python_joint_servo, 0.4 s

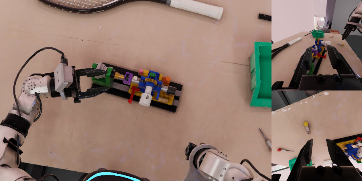R joints -78 -95 85 -46 -24 -10 54, 194 -149 82, 22 10 -97, 21 97 15, 36. L joints -31 57 -29 19 -63 -14 -63, 311 113 145, 35 -94 3, -94 -35 2, 38. Camera 81 -19 936, 27 6 -96, 22 -98 0
right.servo_j([-1.363, -1.666, 1.491, -0.804, -0.419, -0.176, 0.949])
right.gripper.move(0.036)
left.servo_j([-0.535, 0.997, -0.509, 0.329, -1.091, -0.246, -1.095])
left.gripper.move(0.038)

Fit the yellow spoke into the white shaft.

right.servo_j([-1.309, -1.733, 1.544, -0.861, -0.532, -0.232, 0.951])
right.gripper.move(0.037)
left.gripper.move(0.039)
